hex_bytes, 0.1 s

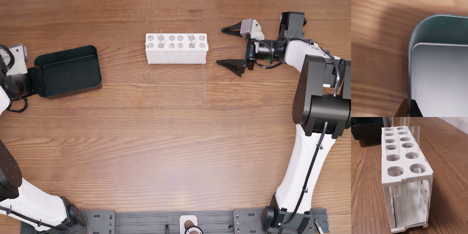R 125 820 425, -97 16 18, 19 1 98, 96. L -392 850 338, 5 87 49, 96 -18 23, 1. Camera 906, -1 97 26, 100 1 0

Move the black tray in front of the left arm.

8008008008008008000007FB7EB81C80C8027E6FFF
